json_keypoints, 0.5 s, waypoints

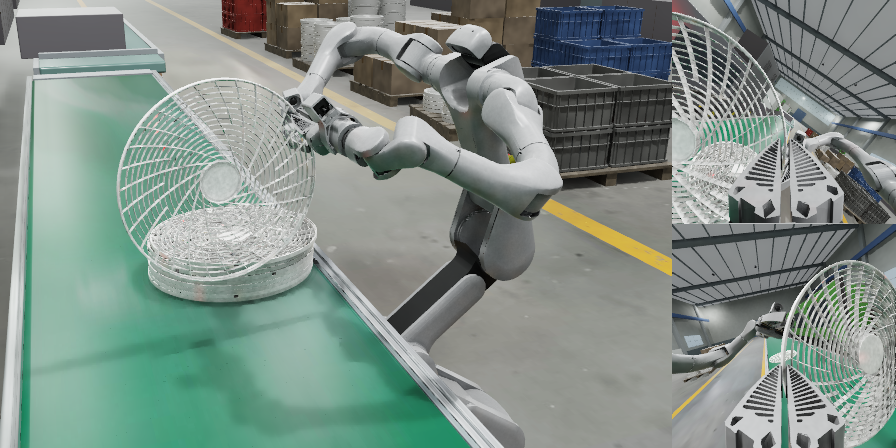R 428 28 429, 18 98 -5, 94 -19 -27, 7. L 467 71 513, 15 -99 2, -79 -11 60, 13. Camera 972 1684 873, -32 -88 -34, -94 34 0
{"right": {"points": [406.8, -89.9, 435.1, 415.6, 30.5, 432.3, 440.7, 25.6, 425.0]}, "left": {"points": [449.2, 189.8, 510.8, 454.0, 69.5, 523.1, 479.8, 72.9, 503.4]}}

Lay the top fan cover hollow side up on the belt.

{"right": {"points": [406.9, -89.9, 436.1, 418.8, 29.8, 431.7, 437.7, 26.1, 426.2]}, "left": {"points": [452.1, 178.5, 512.1, 454.7, 58.1, 524.6, 480.4, 61.0, 505.0]}}
